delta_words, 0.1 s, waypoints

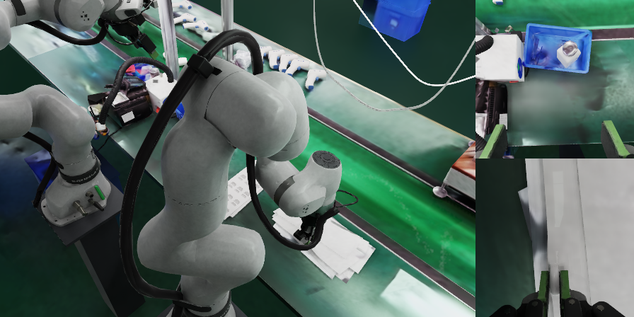R 216 995 657, 0 100 0, 73 0 68, 9. L -287 649 1141, 33 89 31, 69 0 -73, 85. Camera 1040, 0 71 71, 100 -1 0

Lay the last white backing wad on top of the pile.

R left 5 down 14 near 5 ccw 2 open 30 L open 1
